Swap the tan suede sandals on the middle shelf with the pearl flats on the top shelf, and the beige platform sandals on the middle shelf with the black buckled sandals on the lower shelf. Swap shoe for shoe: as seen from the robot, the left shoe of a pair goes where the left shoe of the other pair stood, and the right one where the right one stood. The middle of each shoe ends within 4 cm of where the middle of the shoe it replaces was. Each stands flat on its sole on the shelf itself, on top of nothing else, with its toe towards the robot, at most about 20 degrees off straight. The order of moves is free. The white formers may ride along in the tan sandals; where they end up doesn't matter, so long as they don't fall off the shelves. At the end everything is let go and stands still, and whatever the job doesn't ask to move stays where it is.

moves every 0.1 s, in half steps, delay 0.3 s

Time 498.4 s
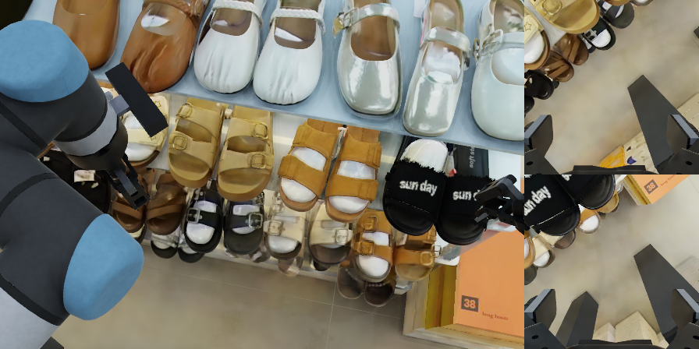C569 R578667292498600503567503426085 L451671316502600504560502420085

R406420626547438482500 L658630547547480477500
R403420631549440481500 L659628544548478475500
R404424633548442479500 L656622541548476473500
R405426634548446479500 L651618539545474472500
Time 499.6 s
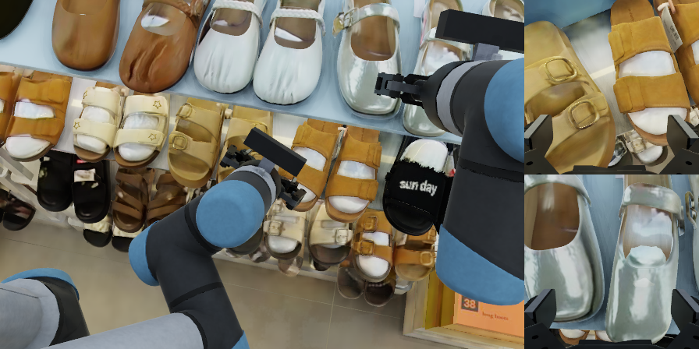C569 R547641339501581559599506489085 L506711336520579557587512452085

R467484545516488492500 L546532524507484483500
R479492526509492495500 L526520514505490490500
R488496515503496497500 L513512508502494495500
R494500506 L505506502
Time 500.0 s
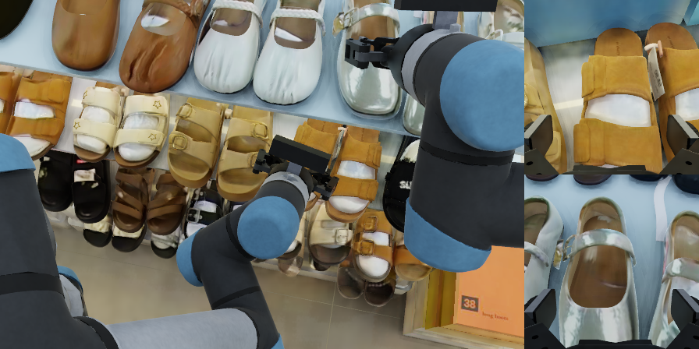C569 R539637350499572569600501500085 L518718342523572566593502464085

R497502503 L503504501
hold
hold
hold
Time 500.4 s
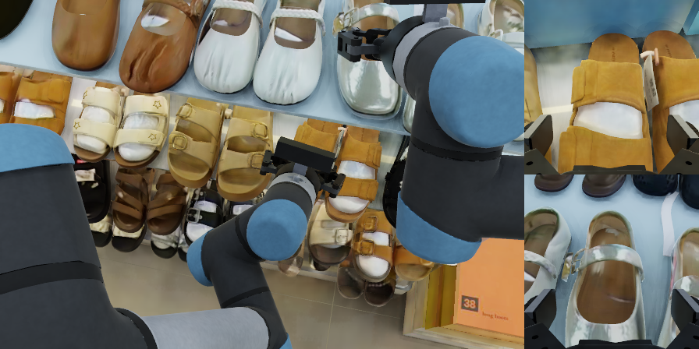C569 R538636352499571571600500502085 L520719343523571567594500467085

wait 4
R498504511 L501504510
R498510524 L505510521
R494524544 L510524541
R492536564 L515538556
R494546570 L517546562
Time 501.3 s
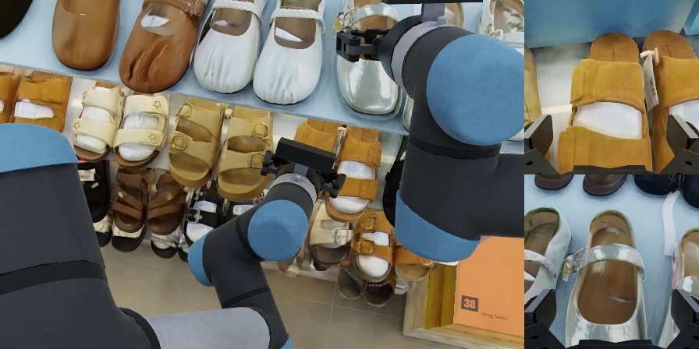C569 R538637352499571570600500502085 L520719344523571567594500467085

R494554570 L517552562
R496552563 L516550554
R497546554 L514546548
R498538543 L511538538
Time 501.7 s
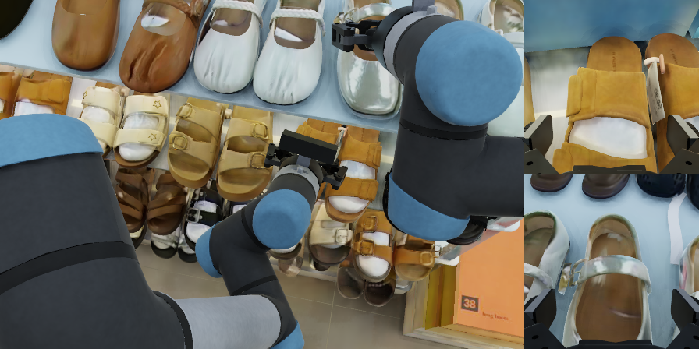C569 R537641359499571570600500502085 L522724350523571567594501467085

R499532534 L509532533
R500520523 L506522523
R500512517 L503514516
R499506509503500501460 L501508508499500498460
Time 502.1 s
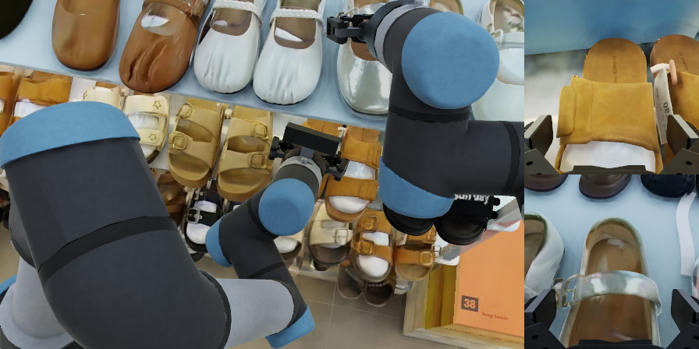C569 R537647366499571570600500502085 L524729355523571567594501467085

R499502504503500501460 L501502504499500498460
R501498502503500501460 L500500500499500498460
hold
R502500499500500500460 L499498498500500500460
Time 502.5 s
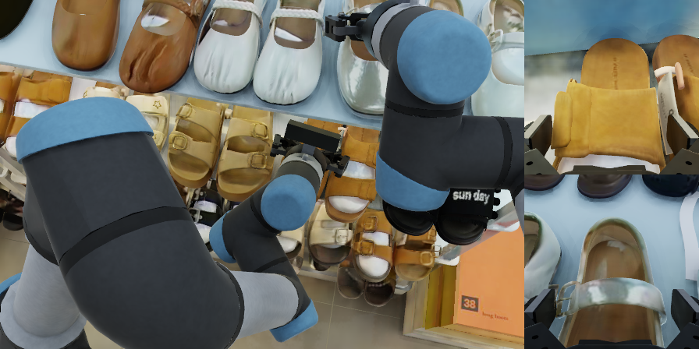C569 R537649367499571570600500502085 L524731357524571567594500467085

R501500497500500500460 L499498496500500500460
R501496497500500500460 L499494496500500500460
R501490496 L498490494500500500460
R500482494 L497482492
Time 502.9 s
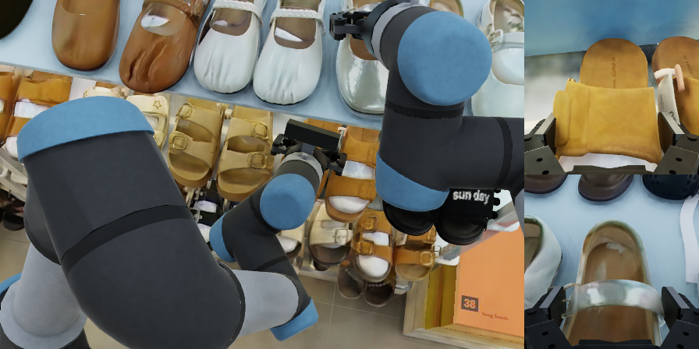C569 R537648367498571571600500503070 L524731357524570567594500467070

R502476493 L497474491
R501470491 L496472489
R501468489 L495470487
R501472491 L496476489
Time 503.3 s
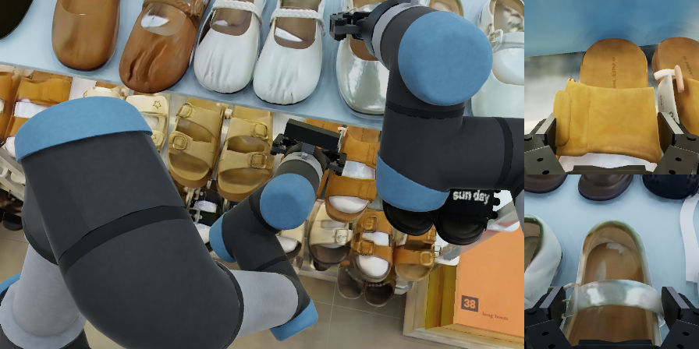C569 R537648367498571571600500503070 L524730357524570567594500467069

R500476494 L497482491
R501482496 L498488494
R501484497 L498492494
R501486497 L501494496
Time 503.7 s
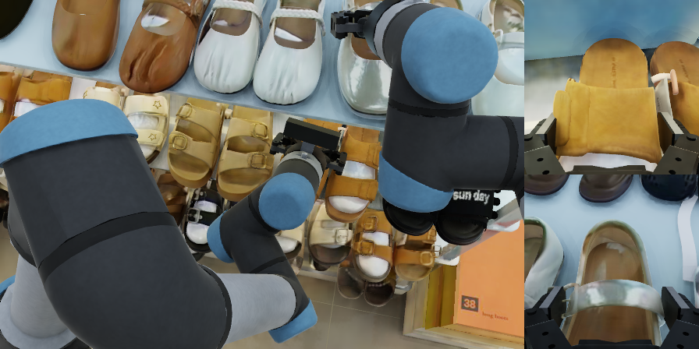C569 R537646366498571570600500502070 L524727356524570567594499467069

R501486497 L501498497
R500488500 L499500498
R500490500 L500500500
R500494500
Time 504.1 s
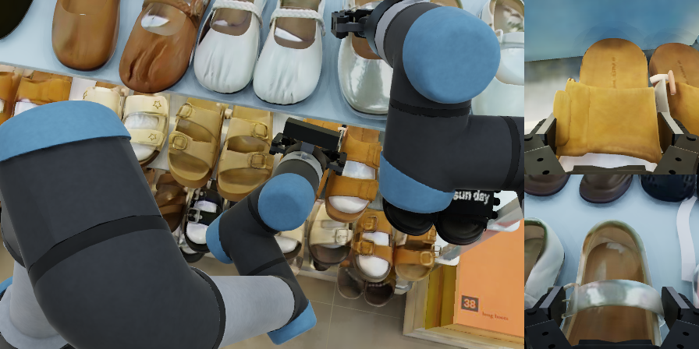C569 R537645366498571570600500502070 L524726355524570567594500467069

hold
hold
hold
hold
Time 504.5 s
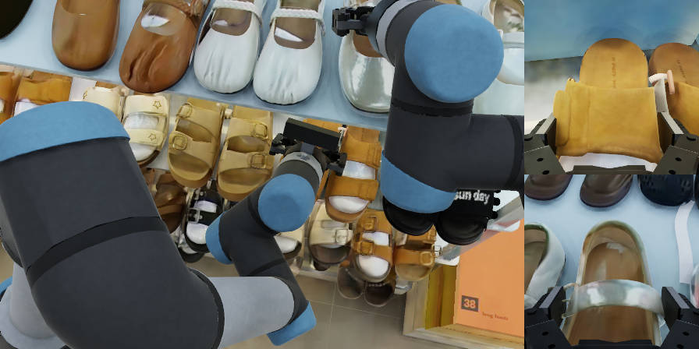C569 R537644366498571571600500503070 L524726355524570567594500467069

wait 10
R501500489 L497498491
R502498480 L493496481
R494488458500510506490 L486476465500494494490
R485478439500520513490 L479454452502486487490
R478468400501534510490 L465426434500484481490
R475462365502548506490 L449402420499484479490
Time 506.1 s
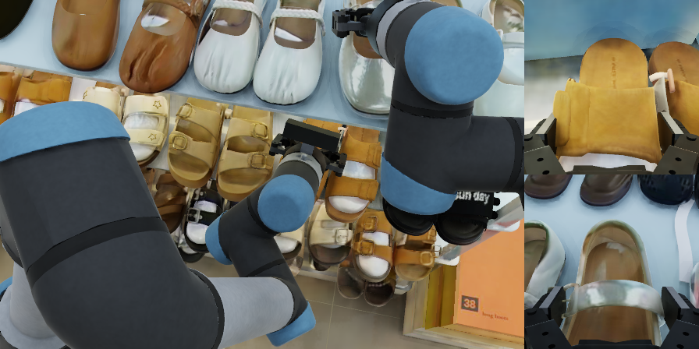C569 R537644364498571571600500502070 L523726354524570567594499467069

R461466327504554494490 L423388417499492485490
R452470299506556485490 L400380420499500492490
R434486286510550480490 L376380435500504500490
R421500278512544475490 L360382449499508504490
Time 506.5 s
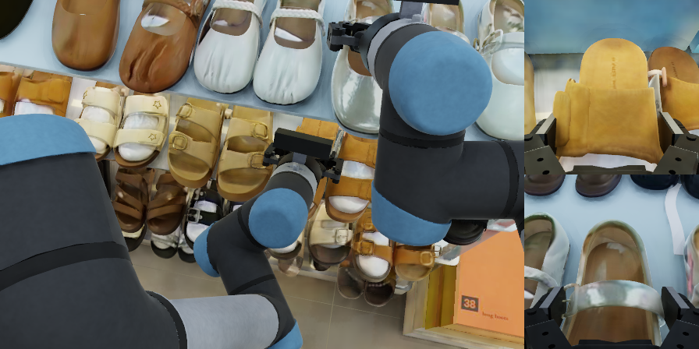C569 R534641352507571570599503487070 L519716346525569568596492473069

R410524290515534476490 L348388466496504508490
R406544300515524476490 L342394476494502508490
R416572336511514483490 L351406486494498506490
R427594369507504489490 L361416491494494506490
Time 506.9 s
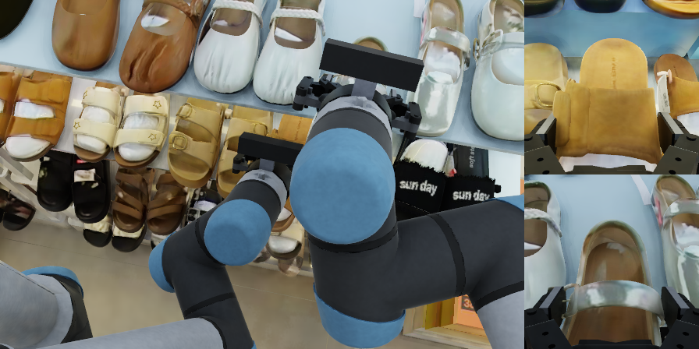C569 R526640327527567569594496467069 L505702339526569568595492471069

R445628420499498498490 L377426494494490506490
R459658461494494506490 L391432495492488507490
R476678510491492511490 L415446498494488506490
R488692546488492515490 L436458499493490505490
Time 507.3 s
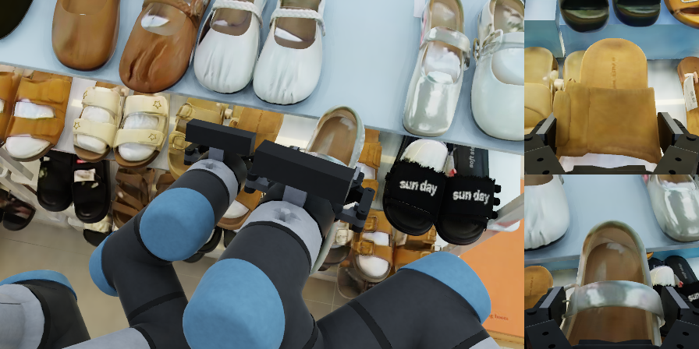C569 R515650308536562570592491461069 L487690338524571566596494472069

R503698582488488515490 L460472499495492504490
R513700605490486514490 L474484498
R522696626491482511490 L487490498
R529694638493480511490 L493494498
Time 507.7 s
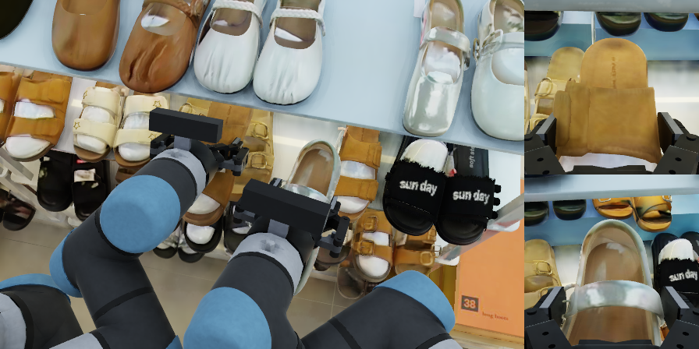C569 R512671310530566568593494465069 L478684337519573565597496477069

R533684645494478508490 L496496499
R536676646496476508490
R534652634499476504490
R532632622501476504490
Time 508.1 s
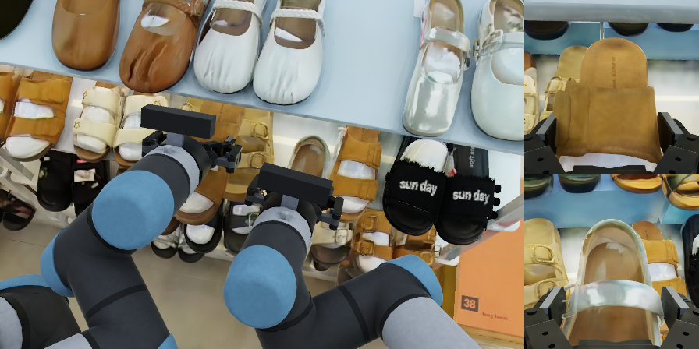C569 R515694325522570568596497472069 L476683337517574565598496478069

R525598597501482504490
R519572574503486501490
R513544549503490501490
R506524530503494501490
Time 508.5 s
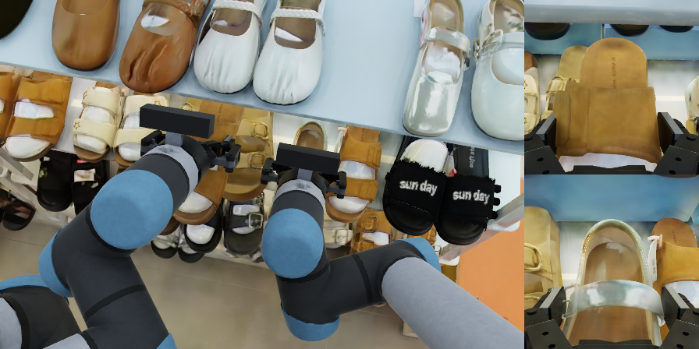C569 R519713341514571569598499481069 L476683337517574565598496479069

R502512518
R501504510
R501502508
R500500506
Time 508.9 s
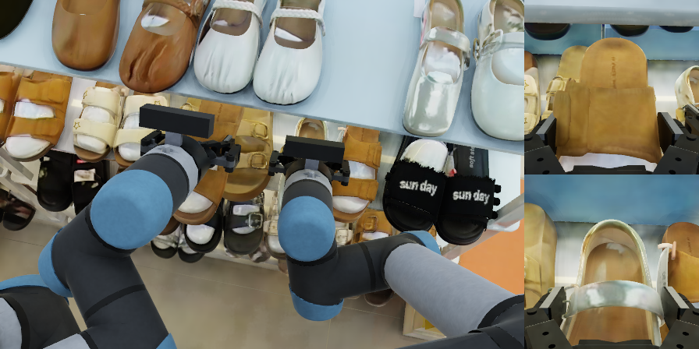C569 R520718346511571570599500485069 L476683337517574565598496479069

R499500504
hold
hold
hold
